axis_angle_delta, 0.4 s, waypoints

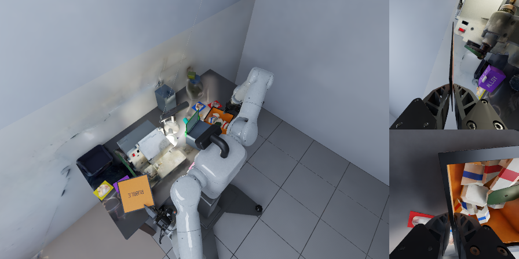R 299 -507 96, 32 16 -93, -16 98 11, 7. L 163 352 162, 96 12 25, 28 -39 -88, 3. Camera -181 348 1260, 38 -41 -83, -72 -69 1

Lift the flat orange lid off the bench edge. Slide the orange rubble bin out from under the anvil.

right position: -1.7 -10.2 0.0; rotation: -0.21 0.09 -0.97 3.0; gripper: 0.0
left position: 3.4 -6.4 9.4; rotation: -0.08 -0.49 -0.87 28.3; gripper: 0.0
